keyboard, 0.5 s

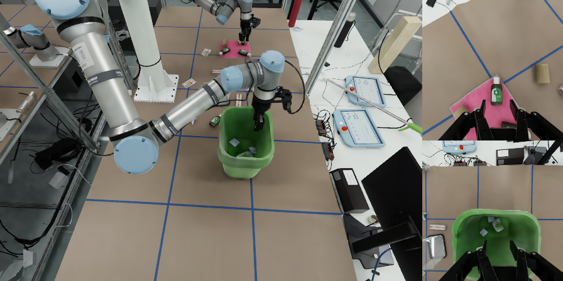R 184 718 580, -1 100 0, -6 0 -100, 59. L 245 916 1518, 9 99 -6, -57 0 -82, 61. Camera 1021, -1 82 57, 100 1 0

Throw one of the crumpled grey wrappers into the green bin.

R> a39 w68 k2 q14 x1 L> x1
